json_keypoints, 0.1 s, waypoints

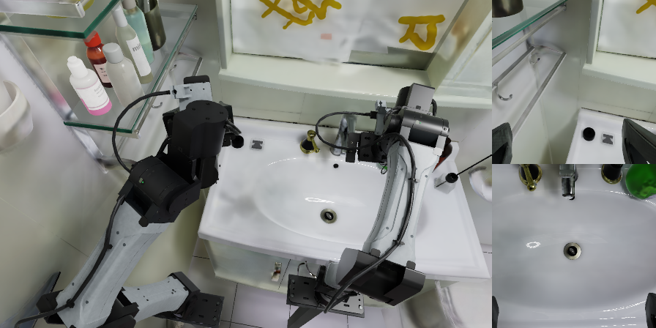R 256 -300 313, 46 -11 -88, -22 -98 1, 98. L 275 94 477, 97 4 -23, 5 -100 4, 75. Camera -144 29 881, 57 -3 -82, -7 -100 -1
{"right": {"points": [201.2, -287.2, 419.0, 269.1, -242.7, 312.6, 243.2, -358.1, 313.6]}, "left": {"points": [158.9, 88.8, 504.9, 277.9, 46.2, 478.8, 273.0, 141.1, 475.0]}}

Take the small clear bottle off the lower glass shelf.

{"left": {"points": [139.1, 92.8, 534.3, 264.5, 74.2, 526.6, 249.2, 155.7, 527.2]}}
